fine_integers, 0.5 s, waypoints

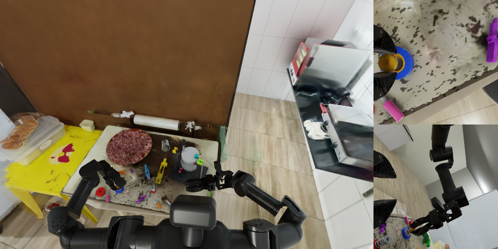R 309 21 232, -21 98 -1, 88 18 -45, 32. L 369 485 56, 0 0 -100, -82 57 0, 27. Camera -121 26 1207, 68 1 -73, 4 -100 2
30879,2072,23225,-12861,-9966,-6958,3185,36939,48546,5635,14604,-27809,37,2739

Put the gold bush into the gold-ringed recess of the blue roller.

30880,2071,23221,-12845,-9977,-6961,3238,36911,48650,5442,14724,-28120,903,0
